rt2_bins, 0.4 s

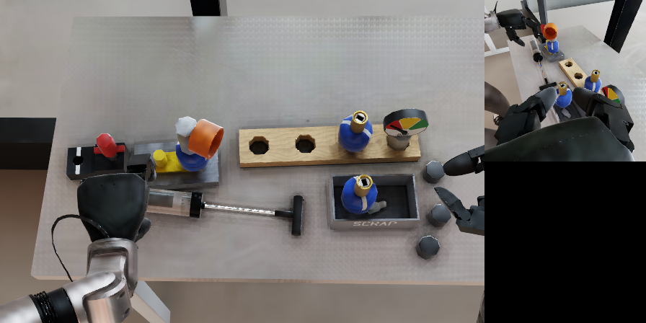R 269 -219 185, 39 82 -42, 90 -43 0, 20, tips -11 69 128, -11 97 125, -47 42 59. L 287 158 69, 36 -14 -92, 92 -10 38, 49, tips 10 55 126, 11 113 133, 45 42 56. Camera 8 -4 865, 39 4 -92, 2 -100 -3

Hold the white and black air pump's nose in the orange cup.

0 128 128 128 128 128 128 189 128 128 128 128 128 128 128 128 128 126 114 124 128 128 128 108 128 128 128 128 128 128 128 128 128
